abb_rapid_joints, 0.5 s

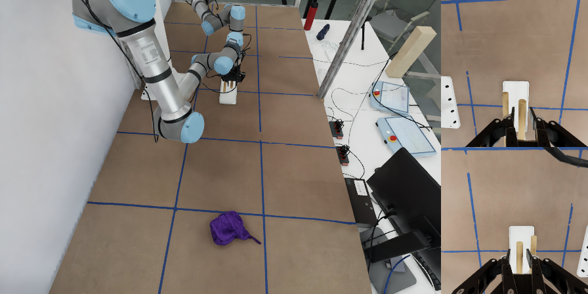R joints 33 -55 101 -87 116 160, 421 -90 128, 0 18 -98, -100 1 0, 41. L joints -33 -128 -99 -95 -118 200, 421 84 126, -1 -17 -99, 100 -1 -1, 36. Camera 415 -1135 1004, -3 57 -82, 100 7 1
T_ROB_R: MoveAbsJ [33.2,-55.3,101.5,-87.0,115.6,159.9], vmax, fine, tool0;
T_ROB_R: g_MoveTo 41.0;
T_ROB_L: MoveAbsJ [-33.4,-128.0,-98.8,-94.6,-117.6,200.4], vmax, fine, tool0;
T_ROB_L: g_MoveTo 36.1;

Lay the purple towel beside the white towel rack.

T_ROB_R: MoveAbsJ [34.4,-55.4,105.4,-91.5,116.5,158.9], vmax, fine, tool0;
T_ROB_R: g_MoveTo 70.3;
T_ROB_L: MoveAbsJ [-34.9,-127.8,-102.7,-90.5,-118.6,201.2], vmax, fine, tool0;
T_ROB_L: g_MoveTo 70.5;
